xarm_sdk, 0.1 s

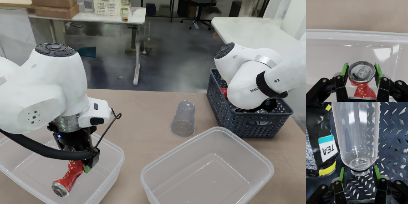R 512 -435 55, 0 -64 -77, 1 -77 64, 55. L 289 189 60, -1 0 -100, -51 -86 0, 50. Camera -83 20 573, 79 -5 -61, -1 -100 6
right.set_servo_cartesian([511.9, -435.2, 54.7, 140.2, 0.2, 0.4])
right.set_gripper_position(558)
left.set_servo_cartesian([289.4, 188.7, 59.9, 180.0, 0.4, -30.9])
left.set_gripper_position(502)

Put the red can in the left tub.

right.set_servo_cartesian([511.6, -439.8, 49.9, 140.2, 0.0, 0.3])
right.set_gripper_position(554)
left.set_servo_cartesian([290.5, 188.5, 52.5, 180.0, 0.1, -30.9])
left.set_gripper_position(104)
